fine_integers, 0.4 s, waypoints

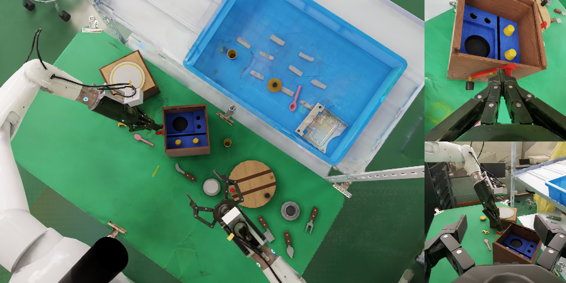R 371 -66 377, 21 97 -11, 98 -22 -1, 93. L 436 180 137, 24 -73 -64, -68 -60 42, 0. Camera 329 -141 1539, 13 10 -99, 60 -80 0
37074,-6587,37733,-14605,-11558,-12972,9340,43582,18050,13688,22320,-7745,6661,0

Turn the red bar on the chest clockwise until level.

37074,-6587,37732,-14605,-11558,-12972,9340,41990,16793,12935,22339,-7698,6733,0
